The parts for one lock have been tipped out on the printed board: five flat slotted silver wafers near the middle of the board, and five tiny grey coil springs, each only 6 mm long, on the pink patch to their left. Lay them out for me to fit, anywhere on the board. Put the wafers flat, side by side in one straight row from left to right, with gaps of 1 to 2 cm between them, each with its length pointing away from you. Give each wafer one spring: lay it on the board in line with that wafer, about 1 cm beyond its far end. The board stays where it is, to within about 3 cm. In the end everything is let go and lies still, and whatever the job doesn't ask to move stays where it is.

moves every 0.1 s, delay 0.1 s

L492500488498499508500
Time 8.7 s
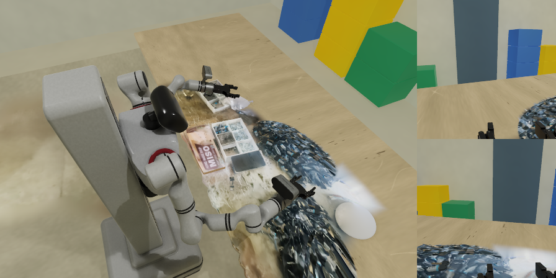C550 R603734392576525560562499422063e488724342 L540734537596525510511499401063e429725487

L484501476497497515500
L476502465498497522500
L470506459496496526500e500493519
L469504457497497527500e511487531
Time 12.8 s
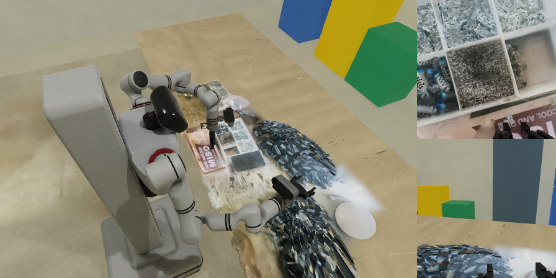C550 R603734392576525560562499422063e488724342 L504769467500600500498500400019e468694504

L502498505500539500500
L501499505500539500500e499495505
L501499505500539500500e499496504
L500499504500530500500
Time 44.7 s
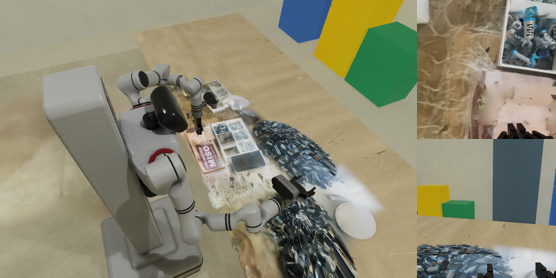C550 R603734392576525560562499422063e488724342 L485771491501600500545500411006e442697520

L501508500
L500508500
L499505500500500501495
L499502500500500501495
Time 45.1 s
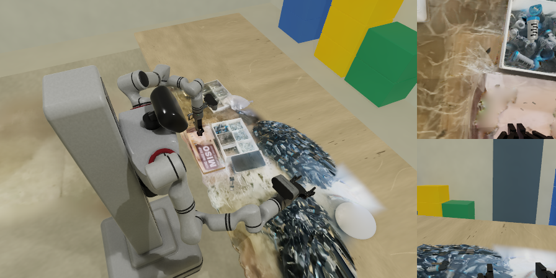C550 R603734392576525560562499422063e488724342 L486774491501600500546500411004e441698519

hold
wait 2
L499501499500500500506
hold
hold
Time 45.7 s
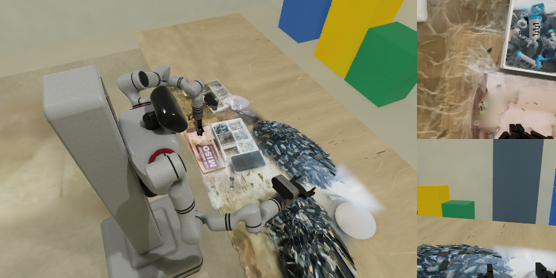C550 R603734392576525560562499422063e488724342 L486774492500600500546500411002e442698519

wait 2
L499495499
L499490499
L495488498500503500500
L491489498501506500500
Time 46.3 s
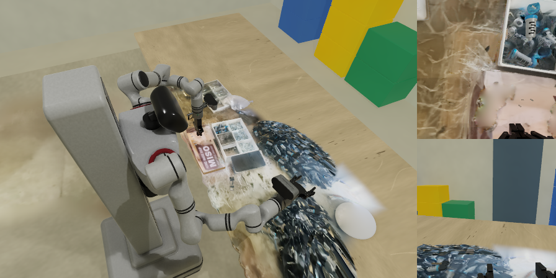C550 R603734392576525560562499422063e488724342 L485772490500600499545499411002e442698520

L488499498500506500500
L489508499500506500500
L492510501
L498508501
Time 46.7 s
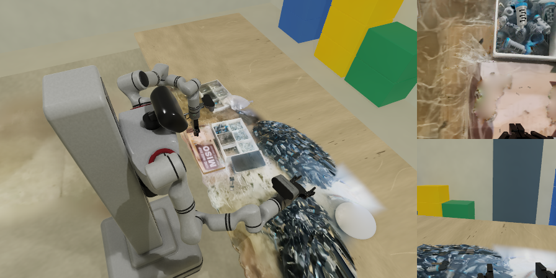C550 R603734392576525560562499422063e488724342 L481772489500600499537499407002e440698520

L500504501
hold
hold
hold
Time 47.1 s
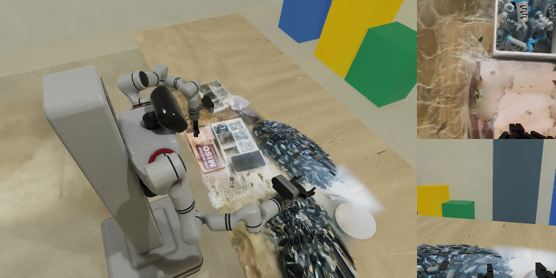C550 R603734392576525560562499422063e488724342 L481774489500600499537499407002e439698520

L500499501501499500514
L500499501501499500507
L500494500
L499490502
L508489500500487500500
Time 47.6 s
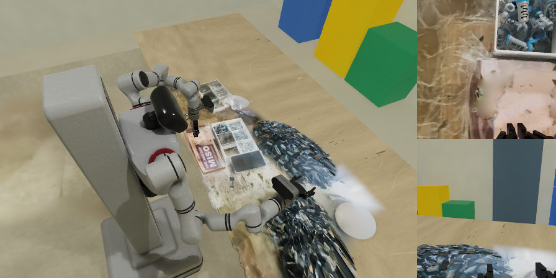C550 R603734392576525560562499422063e488724342 L481773489500600500537500407008e440698520

L514491500500474500500
L521494497500462500500
L525497496500455500500
L527498495500454500500
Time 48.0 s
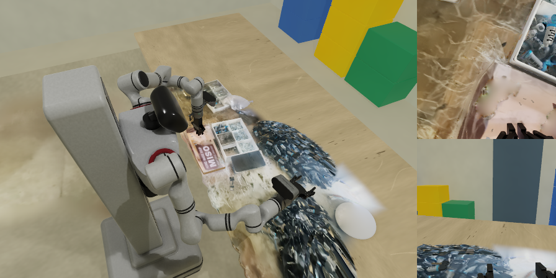C550 R603734392576525560562499422063e488724342 L487770489500600500574500433008e445699517

L526498494500454500500
L521498495500464500500
L516499496500473500500
L508499499500486500500
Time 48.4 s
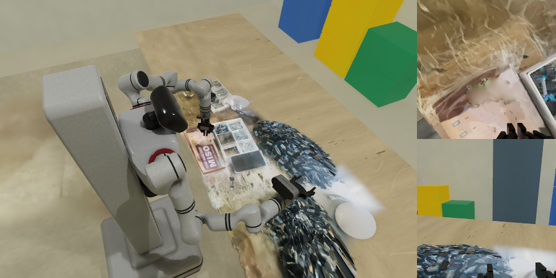C550 R603734392576525560562499422063e488724342 L496769487500600500599500486008e452702511

L503499499500497500500
hold
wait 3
L500504501500498500500
L500508502500497500500
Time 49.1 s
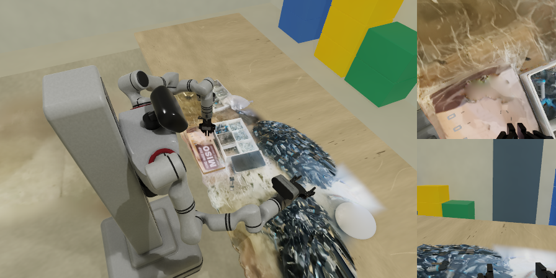C550 R603734392576525560562499422063e488724342 L498769487500600500600500493008e454703510

L500510502
L500510501
L499509500
L499508500
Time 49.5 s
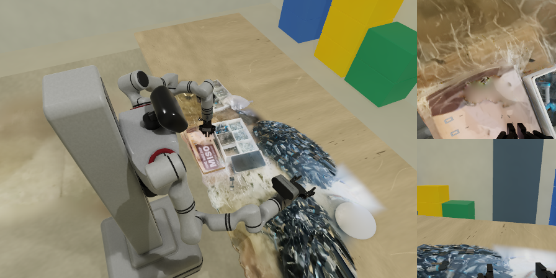C550 R603734392576525560562499422063e488724342 L498773488500600500600500495008e453704510

L500505500500499500495
L500502500500499500495
hold
hold
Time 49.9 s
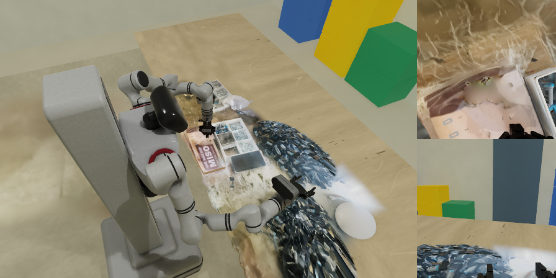C550 R603734392576525560562499422063e488724342 L498774487500600500600500496001e452705509

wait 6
L500495500
L500490500
L494488499498514500500
L488488498495528500500
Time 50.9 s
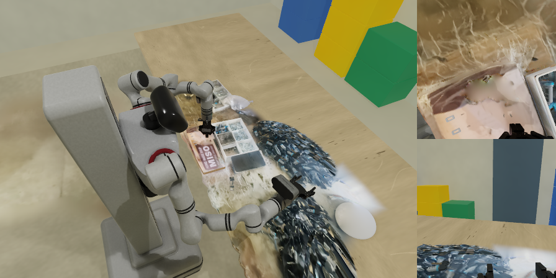C550 R603734392576525560562499422063e488724342 L497772487500600499600500492001e452704510

L480493498493538502500
L477496497492545504500
L475498496492548506500
L475499496493547507500
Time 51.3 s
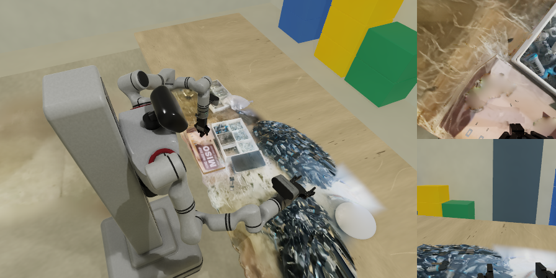C550 R603734392576525560562499422063e488724342 L488770485492599490577500437001e449700515

L481503497496537506500
L486507498498527505500
L494507499499514503500
L499506498499504501500
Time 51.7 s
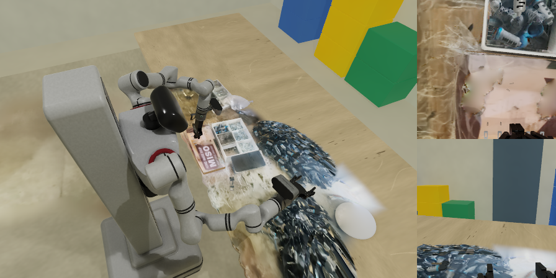C550 R603734392576525560562499422063e488724342 L481772484479597492539500408001e452698515

L501503500
hold
hold
hold
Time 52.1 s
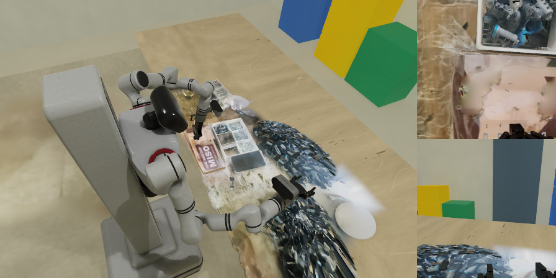C550 R603734392576525560562499422063e488724342 L481774483479597491537500407001e452698515

hold
L501499500500500499508
L501498500500500499508
L501493500500500500506
L500489501
L505490504501513498500
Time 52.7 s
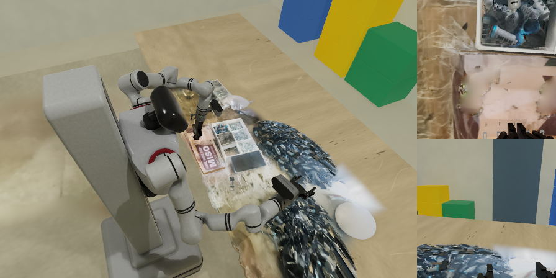C550 R603734392576525560562499422063e488724342 L481772483479597491537500407006e453697515

L509494507502526496500
L514496510501537493500
L517498512500544492500
L518498513500545492500
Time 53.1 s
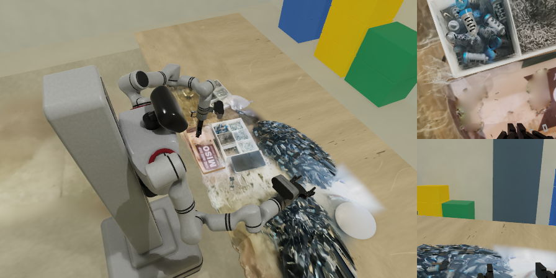C550 R603734392576525560562499422063e488724342 L485770486484599500495499400006e455694516

L518498513498545492500
L518498513497545493500
L516499513496544494500
L512499509496535496500
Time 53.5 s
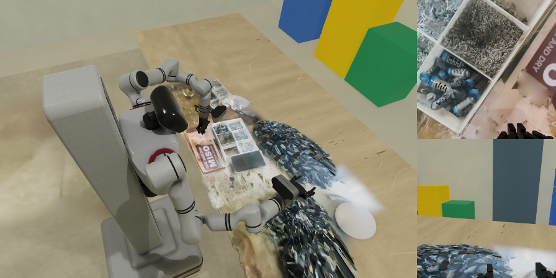C550 R603734392576525560562499422063e488724342 L492769491496600503432499426006e453689519

L509500508497524497500
L504500504498512498500
hold
hold
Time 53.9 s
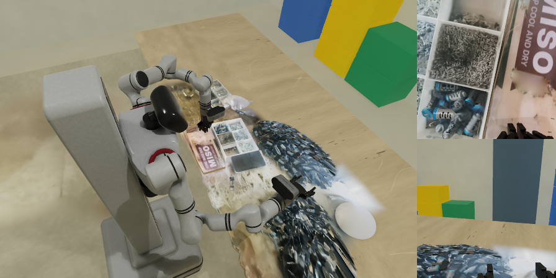C550 R603734392576525560562499422063e488724342 L495769494500600500414500450006e451687522

hold
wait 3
L503502495500499500500
L506504490500498500500
L506506489
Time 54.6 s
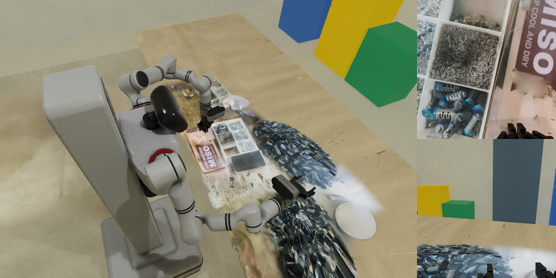C550 R603734392576525560562499422063e488724342 L496770493501600500414500449006e451687521

L504506492
L502507496
L501508498
L500508499
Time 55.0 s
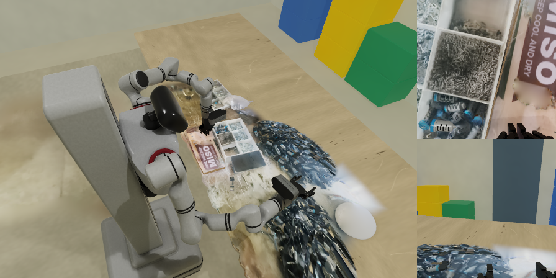C550 R603734392576525560562499422063e488724342 L497772490501600500414500448006e453689520

L499509499
L500506500500500501495
L499503500500500501495
hold
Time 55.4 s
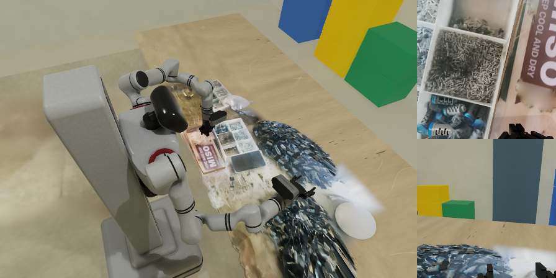C550 R603734392576525560562499422063e488724342 L498774491501600500415500448001e453690519

hold
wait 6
L499495499
L499490499
L499487498501487499500
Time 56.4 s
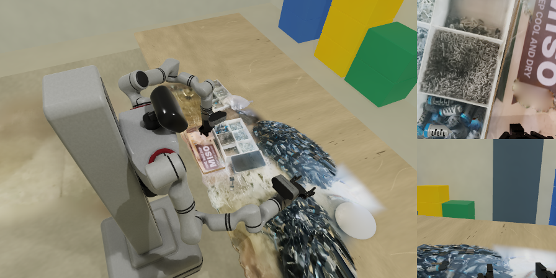C550 R603734392576525560562499422063e488724342 L497774489499600499414499449000e453690519

L498488498501474499500
L493493494501465499500
L490497492500458499500
L489499489500456499500
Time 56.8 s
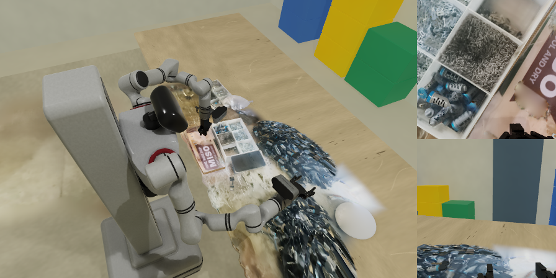C550 R603734392576525560562499422063e488724342 L494770487500600500443500418000e453691519

L490500491500455500500
L490500489500455500500
L489499490501455499500e493523487
L492505492500466499500e492522488
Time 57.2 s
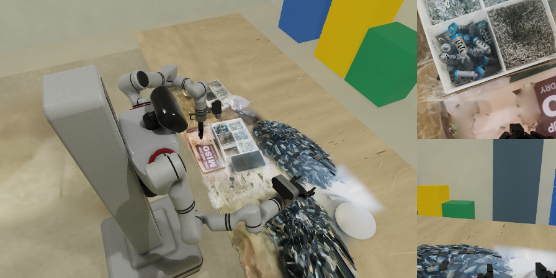C550 R603734392576525560562499422063e488724342 L489770482500600500508500400000e450697516

L494511495500475500500
L498510499500486500500
L500508500500497499500
L502504502
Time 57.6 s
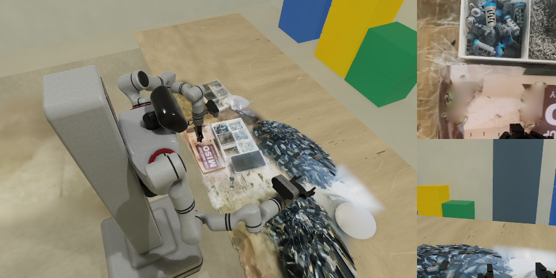C550 R603734392576525560562499422063e488724342 L486773480499600499537500407001e448704513

L502501502
L503500502
L503500502
L502500502
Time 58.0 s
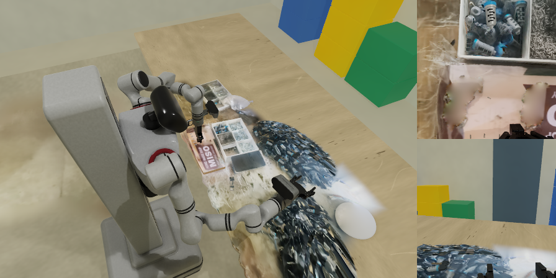C550 R603734392576525560562499422063e488724342 L486774480500600499537499407000e447704513

L501500502
L501500502
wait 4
L500499500500500500508
L500498500500500500508
L500493500500500501507
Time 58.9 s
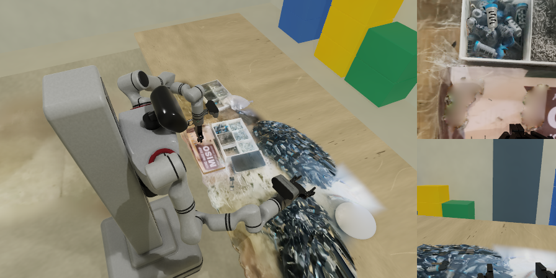C550 R603734392576525560562499422063e488724342 L487774480501600499537499407003e447704513

L500489500
L503489504501488500500
L505491508501477500500
L508495511500468500500
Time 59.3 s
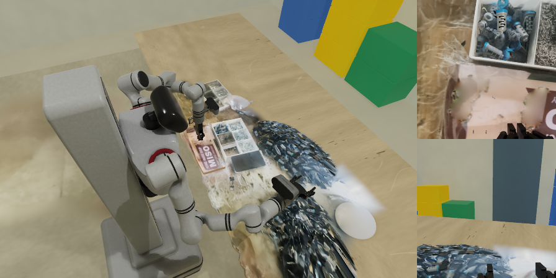C550 R603734392576525560562499422063e488724342 L487770481500600500548500413006e449703513

L510498513500461500500e500500500
L509500514500459500500e500499501
L511499515500460500500
L509499512500468500500
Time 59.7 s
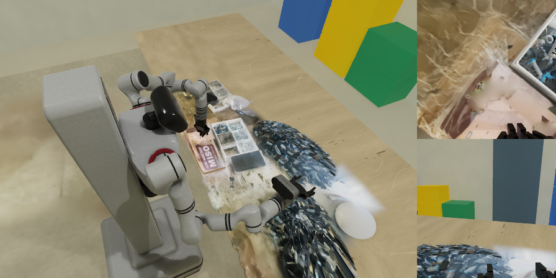C550 R603734392576525560562499422063e488724342 L491770487500600500588500452006e449703512

L506499507500476500500
L503499502500489500500
Le500497502
hold
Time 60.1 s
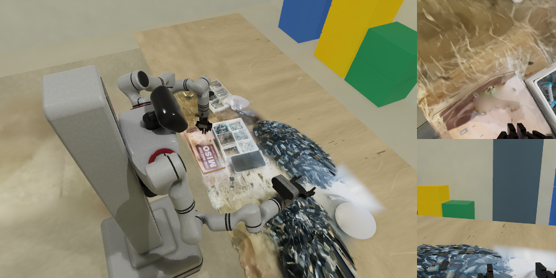C550 R603734392576525560562499422063e488724342 L493769490500600500598500479006e449704512

hold
hold
hold
L500505502500498500500
L501509504499496500500
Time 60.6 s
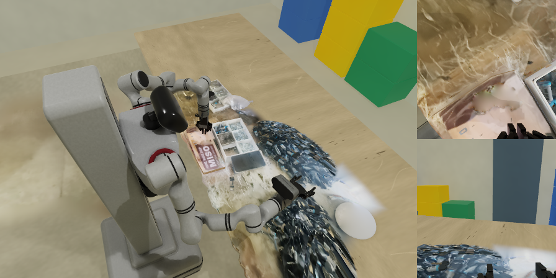C550 R603734392576525560562499422063e488724342 L494769490500600500598500479006e449704512

L500510504499496500500
L500509502
L500508500
L500508499
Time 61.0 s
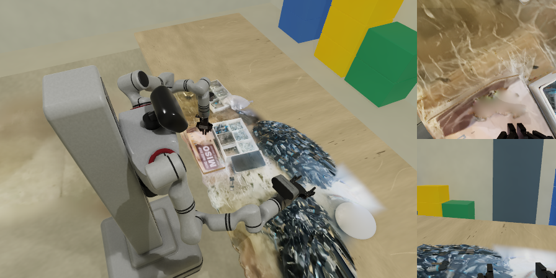C550 R603734392576525560562499422063e488724342 L494773492500600500599500483006e448704512

L500505499500501500495e499498502
L499502499500501500495e500497503
hold
hold
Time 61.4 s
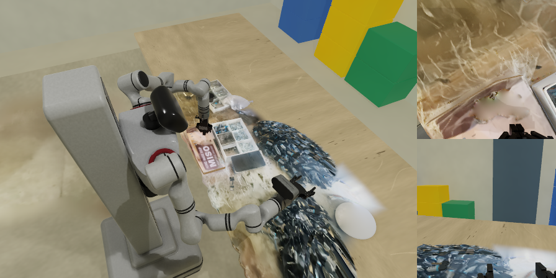C550 R603734392576525560562499422063e488724342 L493774492500600500598500482002e447704513

hold
hold
L501501499500500500506
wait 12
L501496499
L501491499
L498488492500512499500
L494488486500524500500
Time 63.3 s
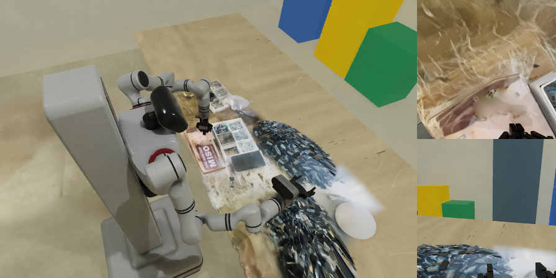C550 R603734392576525560562499422063e488724342 L494772491500600500598500479002e448703513

L490493479500535500500
L489497476500541500500
L489500473500543500500
L490500473500543500500
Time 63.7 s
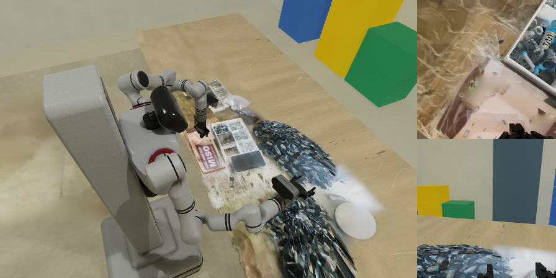C550 R603734392576525560562499422063e488724342 L490770482500600500574500433002e450701513

L491505479500534500500
L493510484500525500500
L497510491500513500500
L500507496500504500500
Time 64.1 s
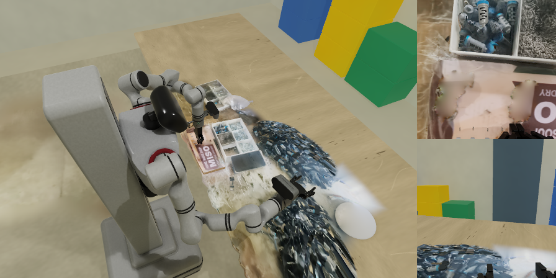C550 R603734392576525560562499422063e488724342 L487773475500600500539500408002e452701513

L500504500
L499502499
hold
hold
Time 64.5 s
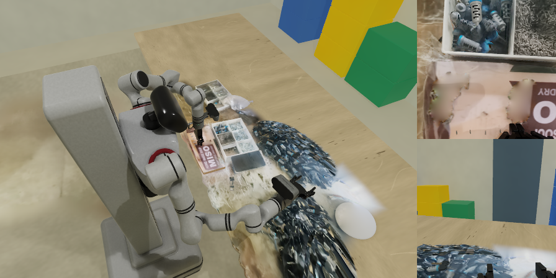C550 R603734392576525560562499422063e488724342 L487774474500600500537500407002e452701512

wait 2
L500499500500500500514
L500499500500500500507
L500494500
L499490502
L493475501
